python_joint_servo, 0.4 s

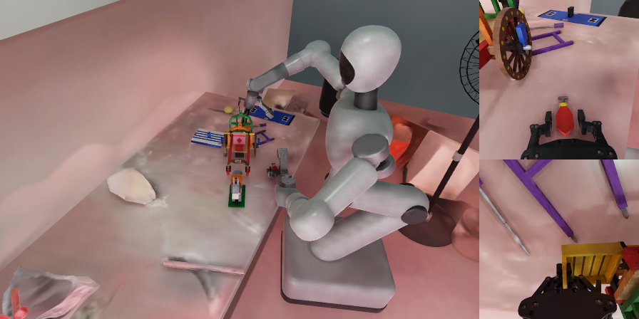R joints 105 60 -126 -87 -50 -49 29, 486 -358 70, 26 0 -97, -5 100 -2, 5. L joints -64 37 118 -105 -55 -11 4, 292 -95 16, 19 -90 -39, -98 -22 1, 40. Camera 349 975 1016, 8 -74 -66, -99 -11 0
right.servo_j([1.841, 1.054, -2.203, -1.515, -0.877, -0.852, 0.504])
right.gripper.move(0.005)
left.servo_j([-1.116, 0.652, 2.066, -1.838, -0.963, -0.189, 0.078])
left.gripper.move(0.040)

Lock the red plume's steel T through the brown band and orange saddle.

right.gripper.move(0.000)
left.servo_j([-1.118, 0.649, 2.065, -1.837, -0.967, -0.178, 0.079])
left.gripper.move(0.000)
